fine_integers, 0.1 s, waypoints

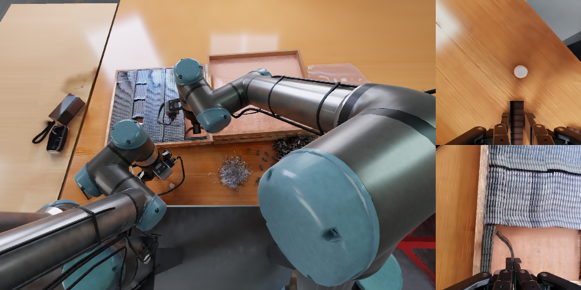R 460 108 52, 5 2 -100, 99 11 5, 4. L 296 242 13, 0 0 -100, -72 69 0, 25. Camera 48 24 787, 42 1 -91, -1 -100 -2
46034,10834,5193,20794,23301,767,353,29608,24179,1280,-12385,28854,24,2509

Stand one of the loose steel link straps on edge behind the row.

46222,10628,4856,21340,22942,307,17,29607,24179,1352,-12538,28795,18,2506
